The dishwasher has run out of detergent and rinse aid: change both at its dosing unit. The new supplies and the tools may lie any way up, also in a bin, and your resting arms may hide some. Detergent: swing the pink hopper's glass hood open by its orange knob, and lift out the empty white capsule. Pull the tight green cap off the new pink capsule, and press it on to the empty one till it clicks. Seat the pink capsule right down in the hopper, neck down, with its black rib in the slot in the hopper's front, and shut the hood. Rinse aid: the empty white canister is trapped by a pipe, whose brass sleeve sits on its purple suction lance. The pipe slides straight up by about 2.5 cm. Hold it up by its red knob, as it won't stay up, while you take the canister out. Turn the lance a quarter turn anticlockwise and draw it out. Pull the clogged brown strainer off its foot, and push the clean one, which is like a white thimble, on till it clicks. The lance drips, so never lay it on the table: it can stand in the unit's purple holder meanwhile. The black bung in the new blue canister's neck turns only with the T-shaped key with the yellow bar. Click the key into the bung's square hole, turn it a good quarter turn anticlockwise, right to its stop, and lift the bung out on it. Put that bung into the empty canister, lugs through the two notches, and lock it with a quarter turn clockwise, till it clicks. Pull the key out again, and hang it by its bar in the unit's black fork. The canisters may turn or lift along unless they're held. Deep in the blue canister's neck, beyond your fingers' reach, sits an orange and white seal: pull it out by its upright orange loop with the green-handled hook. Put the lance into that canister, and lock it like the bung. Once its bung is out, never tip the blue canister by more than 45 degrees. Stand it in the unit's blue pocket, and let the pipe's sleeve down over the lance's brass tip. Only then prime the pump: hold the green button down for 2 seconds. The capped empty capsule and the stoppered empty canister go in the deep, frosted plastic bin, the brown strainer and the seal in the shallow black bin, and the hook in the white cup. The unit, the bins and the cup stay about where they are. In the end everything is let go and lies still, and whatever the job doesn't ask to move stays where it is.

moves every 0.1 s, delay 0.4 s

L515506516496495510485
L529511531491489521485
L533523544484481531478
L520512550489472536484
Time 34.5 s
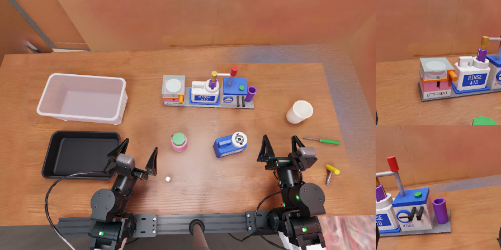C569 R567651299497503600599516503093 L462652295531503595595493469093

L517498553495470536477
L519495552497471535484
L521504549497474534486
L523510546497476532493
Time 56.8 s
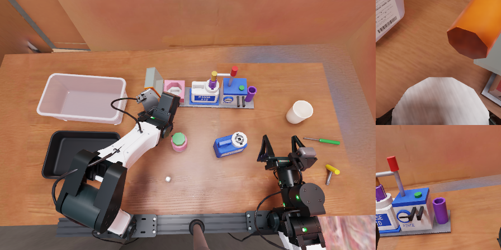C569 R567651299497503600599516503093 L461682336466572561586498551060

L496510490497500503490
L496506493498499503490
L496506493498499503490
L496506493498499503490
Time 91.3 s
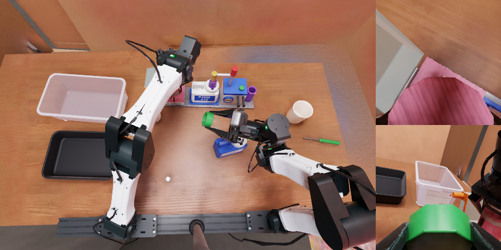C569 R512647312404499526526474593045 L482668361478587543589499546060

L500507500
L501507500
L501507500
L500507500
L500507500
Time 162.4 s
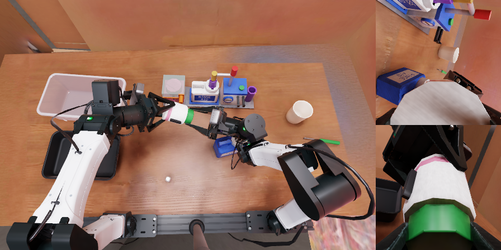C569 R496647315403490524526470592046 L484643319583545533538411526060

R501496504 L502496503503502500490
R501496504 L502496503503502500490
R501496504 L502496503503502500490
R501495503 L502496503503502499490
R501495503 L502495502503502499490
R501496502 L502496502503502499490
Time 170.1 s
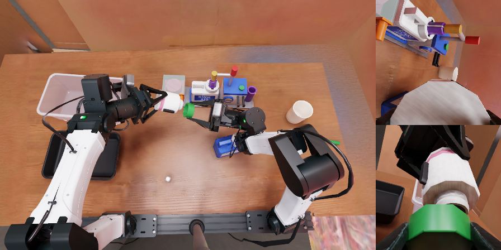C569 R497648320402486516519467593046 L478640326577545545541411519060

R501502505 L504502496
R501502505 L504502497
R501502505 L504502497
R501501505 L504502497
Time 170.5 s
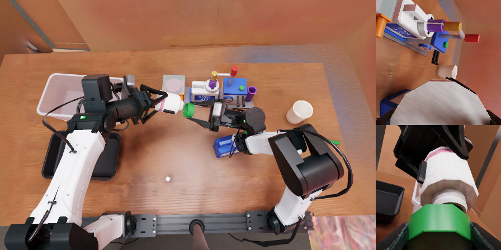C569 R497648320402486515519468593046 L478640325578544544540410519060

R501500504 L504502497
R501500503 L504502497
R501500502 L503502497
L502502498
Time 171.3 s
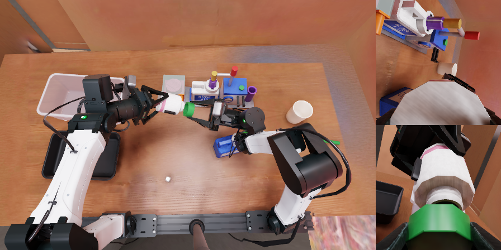C569 R497648321402486516520469593046 L479640325579544543540410519060

L500502499
L500502499
L500502499
hold
R496495500501501501490 L500502500
R493490499501502501490
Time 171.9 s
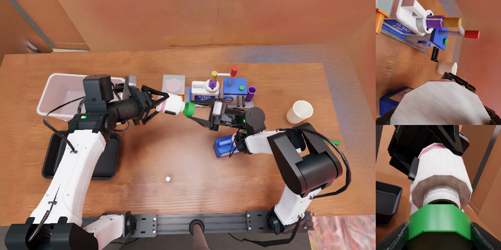C569 R497648321403486517521469593046 L479640325579544543540410519060

R493490499
R495491498 L500502499
R497492497
R500495498502500499490 L500502500
R499495497
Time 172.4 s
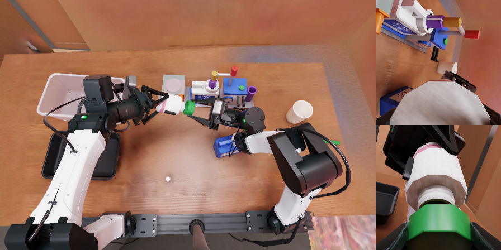C569 R497648322403485519523470593046 L479640325579544543540410519060

R498495496 L500502499
R498493495503499500490 L500502500
R498493495503499500490
R498493495
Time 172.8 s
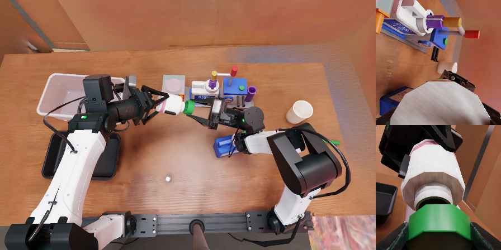C569 R497649323403486521524471593046 L479640325579544543540410519060

R498493495 L500502500
R498493495 L500502500
R498493495 L500502500
R498493496
R499493496 L500502500
R499495497
R499497497
R499498498
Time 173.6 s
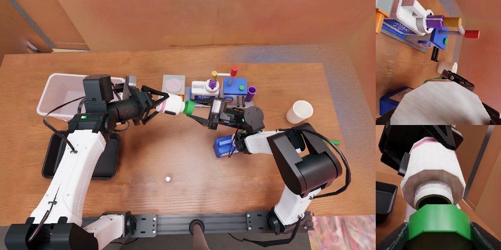C569 R497649323403486521524471592046 L479640325579544543540410519060

R499498498
R499498498
R499498498
R499498498
R499498498
R499498498
R499499498
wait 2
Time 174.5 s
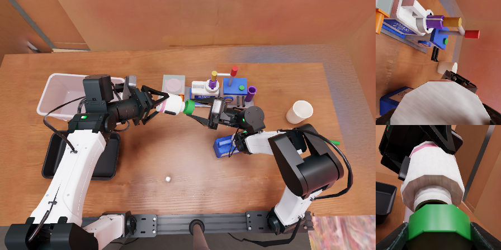C569 R497648323403486521524469592046 L479640325579544543540410519060

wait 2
R498503495499497500490
R495505491499495500490
R495505491498495500490
R497506494498497500490
R501504500498499500490
R504502504499501500490
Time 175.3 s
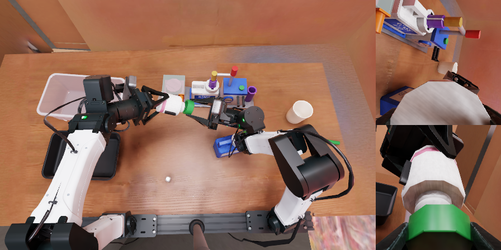C569 R497647322403486520523469592046 L479641324579544543540410519060

R504502504
R502502502
R502502502
R502502502
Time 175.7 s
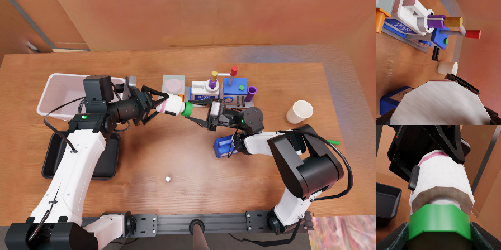C569 R496647320403485517521468592046 L479641324579544542540410519060

R502502502
R502502502
R502502502
R502502502
R502502502
R501502502
R501502501
R500502501
R500502501
R500502501
R500502501
R500502501
R500502501
R500502501
R500502501
R500502500
hold
R500502500
R500502500
R500502500
R500502500
R502505503
R504508505500502500490
R503507504
R501503502
R499499500
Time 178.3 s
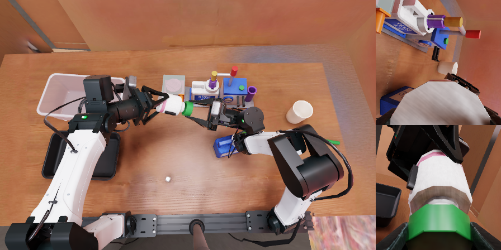C569 R496647321403485518521468592046 L479641324579544542540410519060

R498496498500500500490
R499496498
R499496498
R499496498
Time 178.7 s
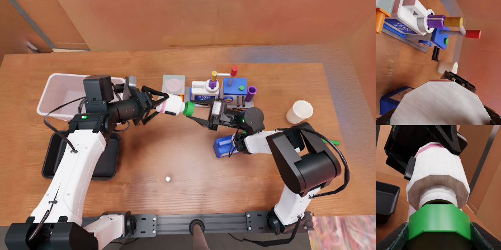C569 R497649322403485518522469592046 L479641324579544542540410519060

R499496499
R499496498
R499496498
R499496498
R499496498
R499496498
R499496498
R499496498
R499495499
R500495499
R500496499
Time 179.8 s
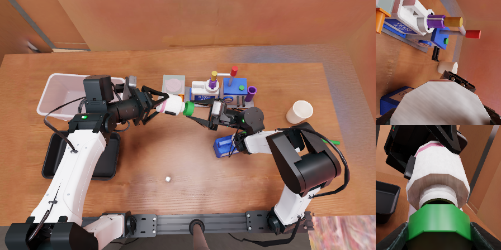C569 R497649322403486519522469593046 L479641324579544542540410519060

R500497500
hold
hold
R500498500
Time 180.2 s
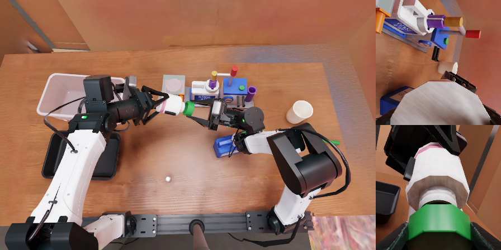C569 R497648322403486518522469593046 L479641324579544542540410519060

hold
hold
R500498500
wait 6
R495497498
R491493496501501501490
R488491496
R488493498
R487498499500498500490
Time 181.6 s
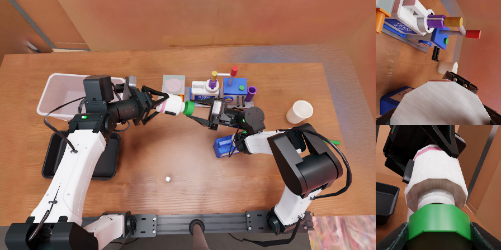C569 R497648322403486519523469592046 L479641324579544542540410519060

R486500499500495499490
R485489492505493501490 L508509491495503498490
R485478485509492503490 L516518481490507497490
R483472481512491505490 L520520476487509495490
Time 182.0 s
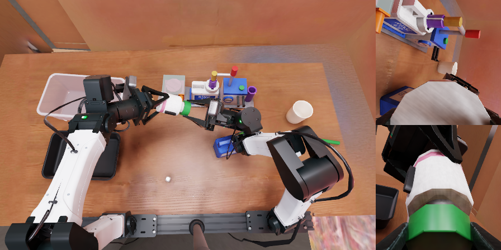C569 R494646321403485520524470592046 L479641324579544542540410519060

R483466480514491506490 L522520475486510495490
R480460477517490507490 L526521471485512494490
R477454473520490509490 L530523467483514493490
R474447470523489510490 L534526463481515492490
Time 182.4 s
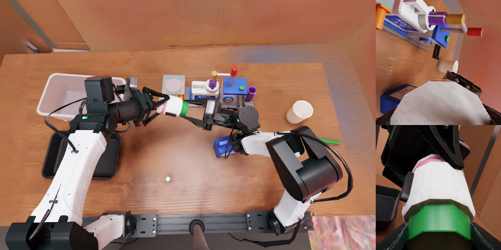C569 R492646321403486518522470593046 L480642324579545541540410520060

R472441466525488512490 L538529458479517491490
R472442467524488511490 L543532453476519490490
R473442468524488511490 L547532450475521489490
R475444471523490511490 L547530451476521489490
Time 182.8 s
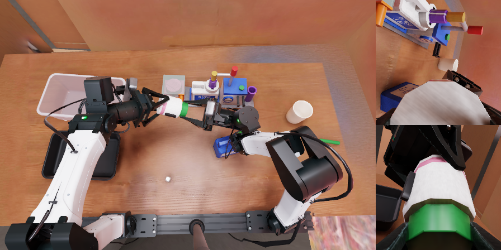C569 R492646320402486517521469593046 L479642323580545540540411520060

R476446475522491511490 L547528451477521489490
R476446475522491511490 L544522456480519489490
R476445475522491511490 L541517461483518490490
R476445476522491511490 L542517461483518490490
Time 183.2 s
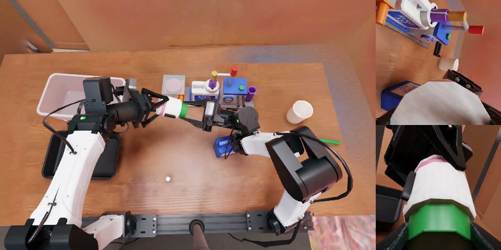C569 R492646319402486516520469593046 L479641322580545540540411522060

R476446475522491511490 L542520460482518490490
R480455482518493509490 L542522460481518490490
R485465488514495507490 L542523460481518490490
R489474493510497505490 L534519469486515492490
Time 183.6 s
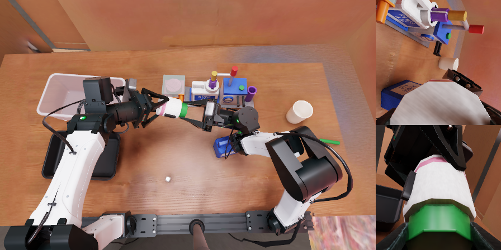C569 R492646319402485516520469593046 L479641322580545540540411522060

R492482499506499503490 L526514478490511494490
R496491505503501502490 L519510486494508496490
R500499510500503500490 L512506494498505497490
R499498509 L505500502502501499490
R499497508 L497496509505498501490
R498495507 L498495506504498501490
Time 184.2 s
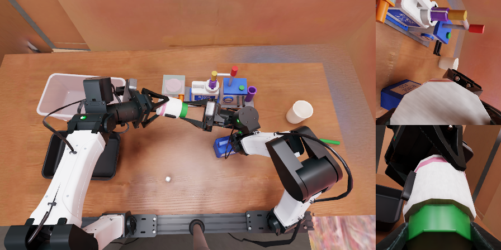C569 R492646319402486516519469593046 L479642322580546540540411522060

R498496504 L498496504
R498497503 L498498503
R498497502 L498498502
R498497502 L498498502
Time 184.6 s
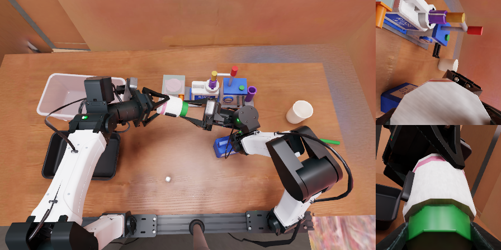C569 R492646321403486518522469593046 L480642324580544541540410519060

R498497502 L498498502
R498497502 L498498502
R498497502 L498498502
R498497502 L498498502
R498497502 L499498502
R498498501 L499498501
R498498501 L499499501
R498498501
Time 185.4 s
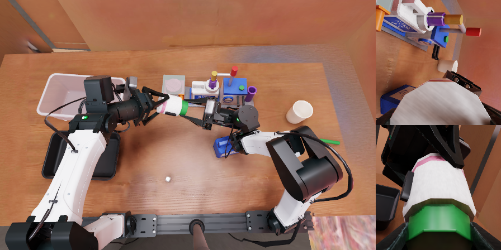C569 R492646321403486519522469592046 L479641324580544542540410518060

R498498501
R498498501
R498498500
R498498500
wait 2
R500502502499500500490
R502505503498500500490
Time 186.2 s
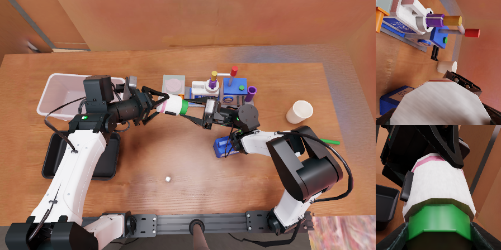C569 R492646322403486518522469592045 L479641324579544542540410518060

R503508504497501499490
R504510505496501499490
R505513506495502498490
R506515507494502498490
R507517508493503498490
R509519508493503497490
R508518508493503497490
R508517508494503498490
R509516507494503498490 L500497499
R509516507494503498490 L500497499
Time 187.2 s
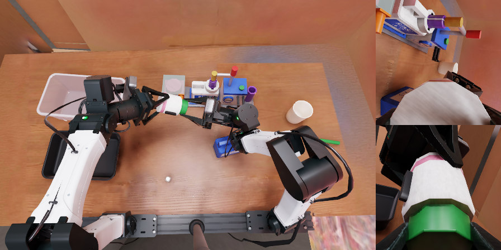C569 R492646322403487519522470593045 L479641324579545543541411519060

R509516507494503498490 L501497499
R509516507494503498490 L501497499
R509516507494503498490 L501497499
R509516507494503498490 L501497499
R509516507494503498490 L501497499
R508516507495503498490 L501497499
R507515507495504499490 L501497499
R506514507495504499490 L501497499
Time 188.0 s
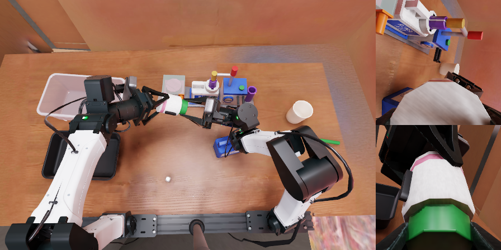C569 R492646322403487519522470593045 L479642325578545543541411519060

R504511505496504499490 L502496498500503497490
R504509504497504499490 L504495497500503497490
R504509504497504499490 L504495497500503497490
R504509504497504499490 L504494497500503497490
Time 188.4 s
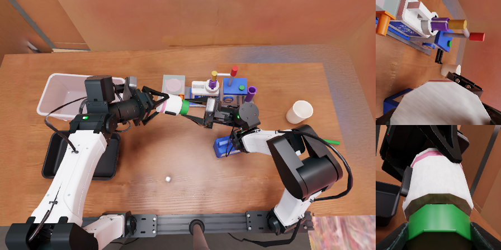C569 R493648323402488518521472594045 L479642325577547544542412520060

R503509504497504499490 L504494497500504497490
R503508504497504499490 L504494497500504496490
R503506505498504500490 L504493497501504496490
R503505505499504500490 L504492497502504496490
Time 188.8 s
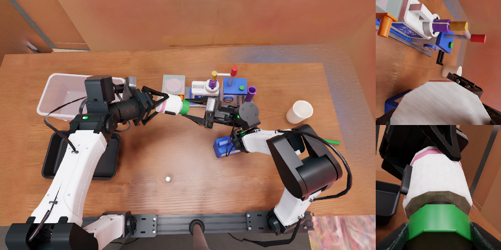C569 R493648323402489518521472594045 L479642325576547544543412520060

R503505505499504500490 L505491497502504496490
R503505504499503500490 L505491497502504496490
R503505505499504500490 L505491497502504496490
R503505504499504500490 L505492497502504496490
